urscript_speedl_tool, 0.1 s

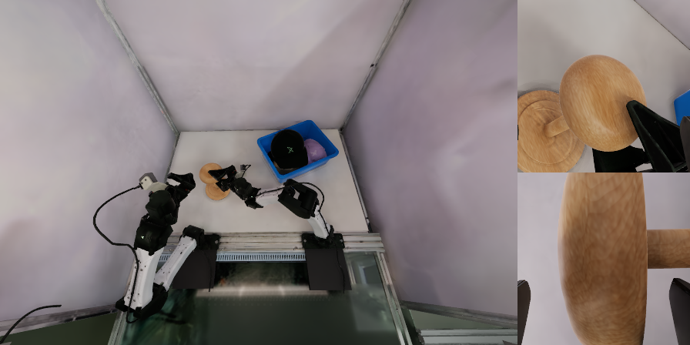R -235 787 450, -73 2 69, 2 100 -1, 76. L -321 652 350, -21 22 95, 76 -57 30, 88. Camera 976, -2 86 51, 100 2 0

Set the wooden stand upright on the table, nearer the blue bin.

speedl(in_tool([0.004, 0.002, -0.002, 0.00, 0.00, 0.00]), a=5) # right
rq_move(36) # right
speedl(in_tool([0.000, 0.000, 0.000, 0.00, 0.00, 0.00]), a=5) # left
rq_move(0) # left
